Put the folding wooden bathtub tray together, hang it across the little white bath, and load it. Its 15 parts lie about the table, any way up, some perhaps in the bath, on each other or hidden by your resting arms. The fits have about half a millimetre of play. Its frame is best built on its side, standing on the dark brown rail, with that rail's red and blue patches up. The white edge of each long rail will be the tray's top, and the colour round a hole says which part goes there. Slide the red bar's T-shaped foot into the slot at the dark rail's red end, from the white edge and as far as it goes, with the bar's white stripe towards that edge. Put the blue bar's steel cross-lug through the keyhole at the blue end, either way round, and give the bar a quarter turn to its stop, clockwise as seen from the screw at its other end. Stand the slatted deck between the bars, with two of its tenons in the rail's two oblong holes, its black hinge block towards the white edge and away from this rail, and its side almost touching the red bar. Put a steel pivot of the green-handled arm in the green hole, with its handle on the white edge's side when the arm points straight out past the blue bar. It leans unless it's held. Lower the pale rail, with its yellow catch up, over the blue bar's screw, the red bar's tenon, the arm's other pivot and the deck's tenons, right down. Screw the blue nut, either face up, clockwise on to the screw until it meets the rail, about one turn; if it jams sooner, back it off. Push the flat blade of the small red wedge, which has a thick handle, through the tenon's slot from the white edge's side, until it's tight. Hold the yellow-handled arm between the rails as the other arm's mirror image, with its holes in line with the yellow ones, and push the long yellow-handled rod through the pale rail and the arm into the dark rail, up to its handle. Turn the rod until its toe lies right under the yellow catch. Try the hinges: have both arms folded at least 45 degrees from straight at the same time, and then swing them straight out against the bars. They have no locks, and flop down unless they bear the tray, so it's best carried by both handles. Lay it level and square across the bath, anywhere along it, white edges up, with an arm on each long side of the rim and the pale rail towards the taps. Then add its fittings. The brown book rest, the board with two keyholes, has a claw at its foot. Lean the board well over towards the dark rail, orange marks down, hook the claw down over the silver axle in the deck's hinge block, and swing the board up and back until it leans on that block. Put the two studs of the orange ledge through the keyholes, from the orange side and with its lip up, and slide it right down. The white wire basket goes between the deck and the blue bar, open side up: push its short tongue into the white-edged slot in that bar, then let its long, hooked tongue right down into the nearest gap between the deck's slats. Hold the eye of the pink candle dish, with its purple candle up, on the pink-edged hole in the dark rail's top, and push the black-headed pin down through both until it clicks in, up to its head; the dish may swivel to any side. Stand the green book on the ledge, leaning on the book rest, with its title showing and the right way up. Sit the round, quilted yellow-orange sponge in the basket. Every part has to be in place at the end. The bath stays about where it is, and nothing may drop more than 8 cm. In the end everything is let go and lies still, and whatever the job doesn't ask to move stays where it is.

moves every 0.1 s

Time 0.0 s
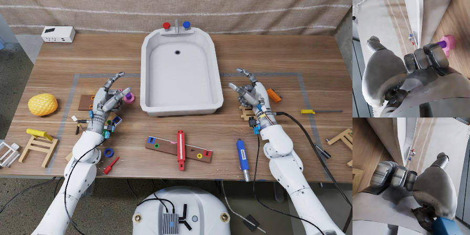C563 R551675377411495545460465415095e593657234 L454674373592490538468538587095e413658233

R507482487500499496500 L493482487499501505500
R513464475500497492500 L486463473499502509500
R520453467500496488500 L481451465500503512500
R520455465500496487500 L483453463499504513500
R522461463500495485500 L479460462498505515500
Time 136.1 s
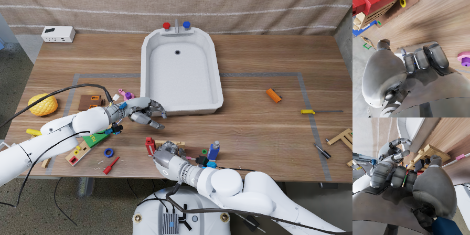C563 R494687316505550587600504492059e599654233 L486686341560572465510537592042e388612257

hold
hold
hold
R499489497
R499478493
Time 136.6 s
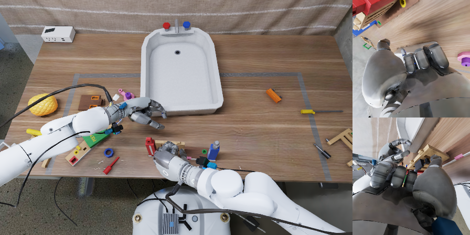C563 R494685315506550586600504491060e598654233 L486686341560572465510537592042e388612257

R498470492
R499468495
R499479499
R499490502
R500498501
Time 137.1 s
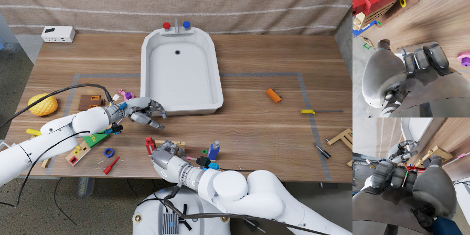C563 R494676313505550587600504491060e597655234 L486686341560572465510537592042e388612257

R499498501
hold
hold
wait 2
R514495499500505502500 L488493499500497505508
R528490498499511504500 L477486498500494510508
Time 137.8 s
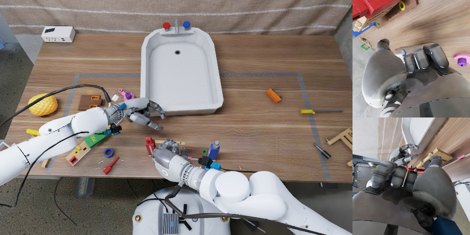C563 R497674313508550586599506487060e598654232 L483685340557574466505538592046e387611255

R534491497498512504500 L474480499501494511500
R534491496498512505496 L476480499502495511508
R536490496498513505500 L474482499502495512507
R534492495498512504500 L476484499501494511500
R535492496498512505500 L476486499501494511508
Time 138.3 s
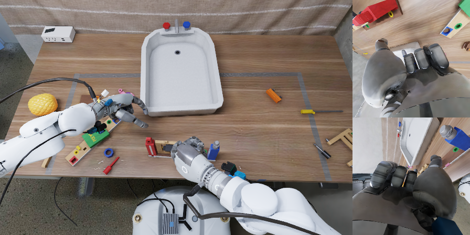C563 R513668311521553582593515466059e605652219 L469679340544585473487536592056e382602249

R536492497498513505500 L474488498501494512508
R534493497498513504500 L475490498501494512500
R534494497498513505500 L476493499501494512507
R536493498497513506500e510490471 L474496498501494512507
R533495498497512505500e508491475 L476498498501495511500
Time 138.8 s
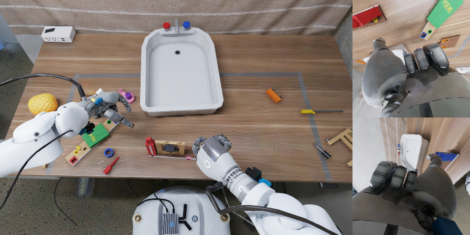C563 R529663310533558574581522446059e609649205 L456676339528594479470529591066e381598247

R534495499498513504494 L476502497500494511508
R536496499498513505494 L474505497500493512508
R532496499498512505500 L477505497500495511500
R533497500498513505500 L477509496500495511508
R535496501498514505500 L474513496500494512507
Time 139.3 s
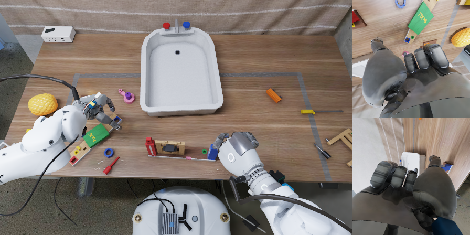C563 R543661310542563565567527431052e609647194 L444679339512598483457521588076e381598249

R533497501498512505500 L477513496500494511500
R532498502498512505500 L477516496500494511500
R536498503498514505500 L474520496500494512500
R533499503498512505500 L476521496499494511500
R532500504498512505494 L475524495499494511500
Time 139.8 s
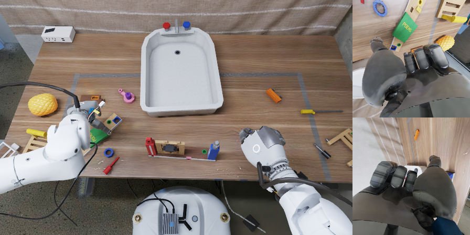C563 R561659311549569552546530417051e605648187 L430688338492598484444509582079e385601255

R534501504498513505494 L472525497499496509500
R522501503499508503500 L481516496500495508500
R520501503499507503500 L483514497500494509500e523458543
R527503504498511505500 L488503503502495509500e522462539
R537503507498515505500 L487496507503496508500e517470529
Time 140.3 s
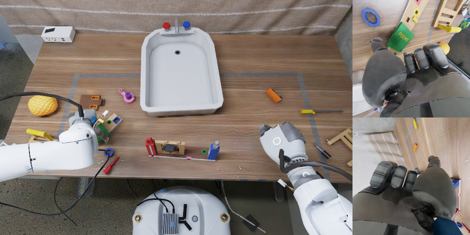C563 R574660312553575541528530409046e602650186 L425696336484597482438504578079e390595263

R532501507499512505500 L487493507502498506500e510478516
R532501508499512505495e498503503 L492494507
R536503508499514505495 L496498503
R533503508499512505500
R532504509499512505500 Le504488504
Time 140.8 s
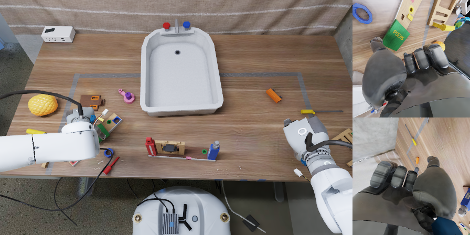C563 R590661315553580528505530405041e601652188 L423695337481597483437501578079e392590267

R535505510499513505500 Le505485506
R532505510499512505500 L497497503
R532506511498513506500 L496497503
R534507512498514506500 L498499501
R531506512499512505500 L499499501e505486505
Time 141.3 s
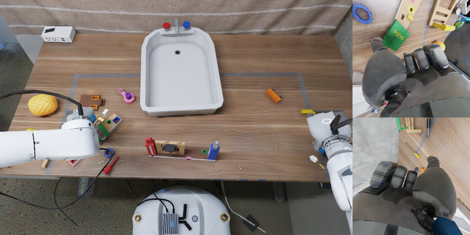C563 R607665319550586514481526405041e599655195 L423695337481597483437501578079e394587269

R530507512499512505494e503501515 Le507483507
R532509512499513505494e504500517 L496496504
R532509513499512505500 L495497503
R531511513499511505500 L498499501
R532511514499512505500 Le506487505
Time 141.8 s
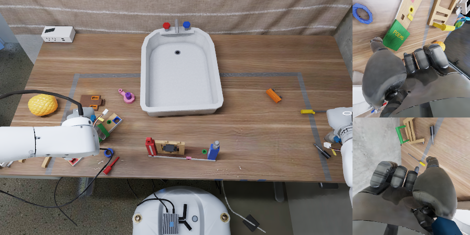C563 R623670323544590502459522411035e600656204 L423695337481597483437501578079e396583271

R531511514498512505500 L499499501e508484506
R530512515498512506500e504497525 L496497504
R531512516499513505500e505496525 L495498503
R532513515499513504500 L497499501
R531514516498512505500 L498499501e505489503
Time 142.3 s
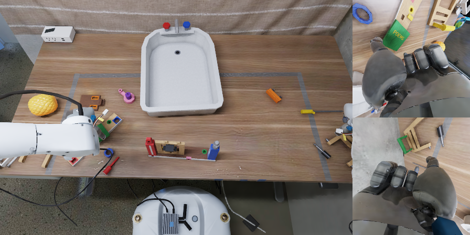C563 R639677329534594491439515422035e601656215 L423695337481597483437501578079e398579272

R531514516498511505500 L499499501e507488505
R532513517499512505500 L497497503
R520508512500508503500 L497497502
R519508513500507503500e505492519 L498499501
R524513515499509504500e505489524 L498499501
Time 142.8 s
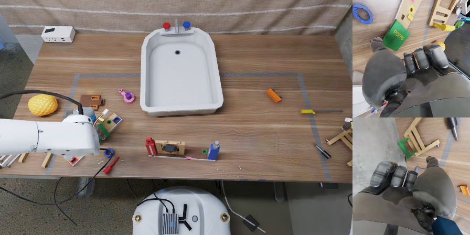C563 R651683335524596485426508433035e602654227 L423695337481597483438501578079e400577274

R530514514498511504500 L498499501e505491503
R521508512499508503500 L499499502e506490504
R518506511500507502500 L497497503
R517506510500506502500 L497498502
R515507509499506502500 L498499501
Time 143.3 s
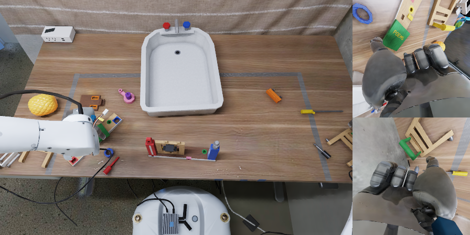C563 R661689339517597480417503444035e602650237 L423695337481597483438501578079e402575275

R513505508499505502500
R510503507500504501500
R509502506 Le504494502
R507502505500502501500 Le504493502
R507503503499503501500 L499498502
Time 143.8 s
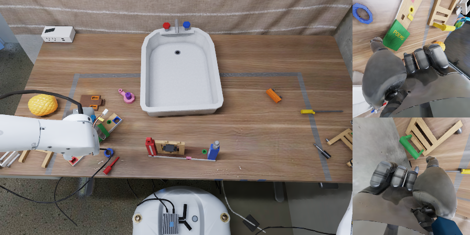C563 R666691341513597478414500449035e602647243 L423695337481597483437501578079e403573275

R507502504 L499499501
R507502504500502501500e504493506
R505501503e505494503
R505499501
R502499500
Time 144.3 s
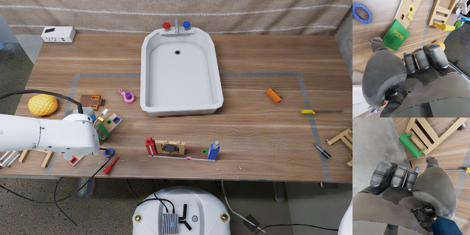C563 R667692342511597478413499451035e603645245 L422695337481597484437501578079e403573275

hold
R502499500
R502499500
R502499500
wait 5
Le490510493
Le482522488
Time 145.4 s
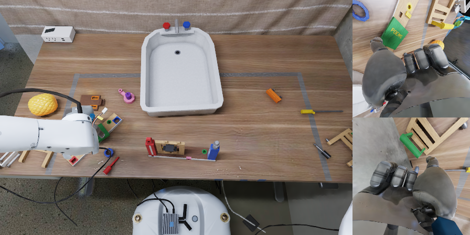C563 R668692342511597478413499451035e603645245 L422694339480597485438500578079e402574275

L502502497e479529485
L504504496e481530485
L505503497e484531485
L505503496e485532484
L504503496e489526487
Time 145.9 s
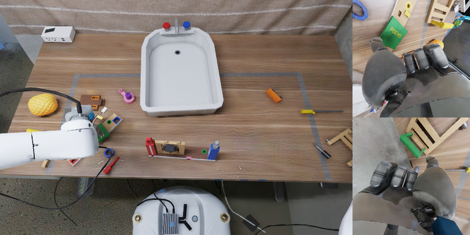C563 R668692342511597478413499451035e603645245 L421694339480597485437499578079e393589268

L504504495
L503503497
L501501498
hold
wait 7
R501509498 L498511500
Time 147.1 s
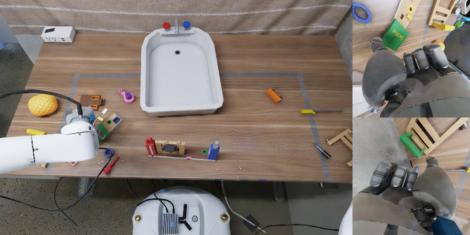C563 R668692342512597478413499451035e603645245 L422695338481597484437500578079e392592266

R502516496 L495519499
R501519494 L495520497
R501517492 L495517497
R502512492 L496514499e505497506
R502511492 L496513498500499500500e506494507
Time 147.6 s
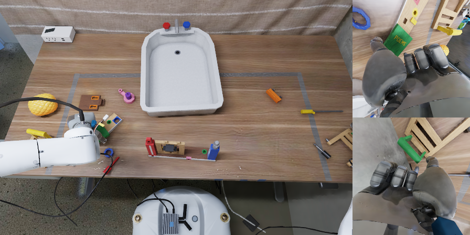C563 R669697340512597478413500451035e602646243 L421704336482597483437501578079e393595267

R501509494 L495507500
R501508495 L496505502
R501507494 L498507500
R502508493 L498508499e505495506
R502508494 L498509499e506493507
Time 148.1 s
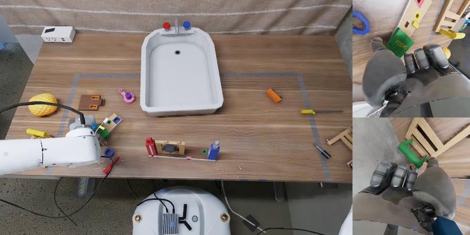C563 R670700338512597478413499451035e603647242 L420707336482597483437501577079e394594269

R501506496 L496504502
R500504496 L497501502
R499503497
R499503498
R499502499
R499502499
R498502499
R499502499
R499502499
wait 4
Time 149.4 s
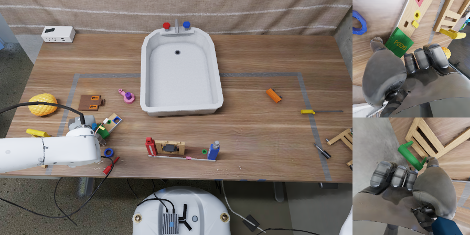C563 R671701337512597478413499451034e603648241 L419708336481597484437501577079e395593270

R499502499 L499499500
R499502499
R499501499500500500466 L499499500500500500460
R500500500501500499466 L500500500500500500460
R500500500501500499493 L500500500500500500460
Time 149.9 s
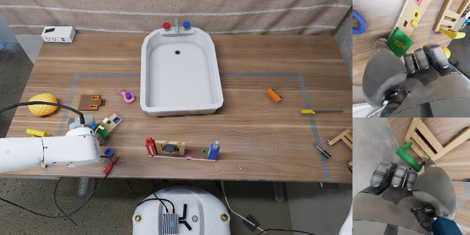C563 R670702337512597478413499451010e602648240 L419708337481597484437500577058e395593270

R500500500500500500493 L500500499500500500460
R500500500500500500493 L500500499500500500460
Le501496501
Le501496502
hold
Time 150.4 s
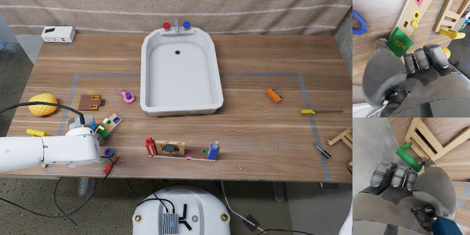C563 R670702337512597478413500451010e603648240 L419708336481597484437501577058e396592270

hold
hold
Re512492496
Re523482492
R502500497e528476492
R503501496497499498493e526474494
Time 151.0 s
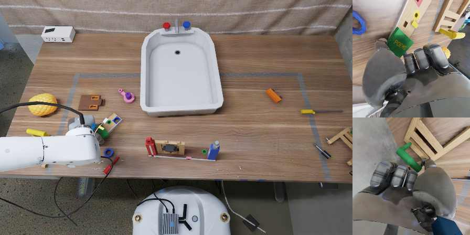C563 R670702338510598480412499452010e610642237 L419708336481597484437500577058e396592271

R503501497497499498493e524471497
R503500497498499497493e523469499
R503500497498499497493e518473500
R503500497498499497493
R503499498
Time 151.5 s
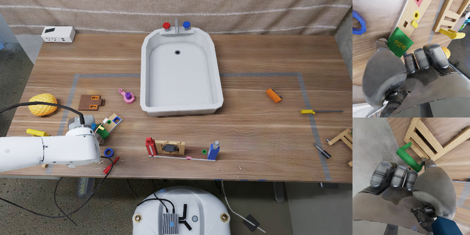C563 R670702337512597479413500451010e618631236 L419708336481597484437500577058e395592270

hold
hold
hold
R496484500501500501493 L499486500500501500490
R490469501502500502493 L497472500
R481469507506499504493 L490471506501506500490
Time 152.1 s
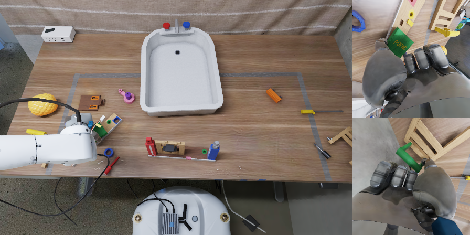C563 R667695338509598481413499451010e620629234 L418702337481597485439500579058e394587269

R472479511509498507493 L484480510501510500490e494465488
R466488510509497508493 L477486507499510500490e495466488
R477492507506498505493 L481491504499506501490
R477493507506499505493 L479494507500506501490
R471492509508499507493 L480500508499509500490
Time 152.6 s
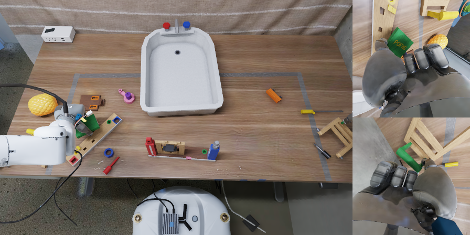C563 R654690343499600494415496448010e620630230 L411696342479597488452501588058e391576264

R464491511509498509493 L474500509500509501490
R476494507506498506493 L480500505500506501490e492500488
R476493506507498506493 L481505505499506500490e491507488
R470492507509499507493 L480511508499508499490
R464492507509498509493 L474513510500510500490
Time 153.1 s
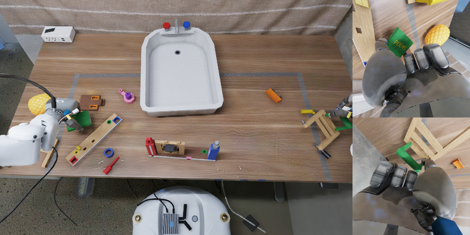C563 R639686347487599508417494445010e618636226 L403698348477597492467500595058e388576260

R476495504506499506493 L480511504499506501490
R478494503507499506493 L480516503499505501490e493519492
R471493504509498508493 L481521508499509500490e493526494
R463494504510498509493 L475526509499509500490
R478496501506499505493 L483517505499505501490
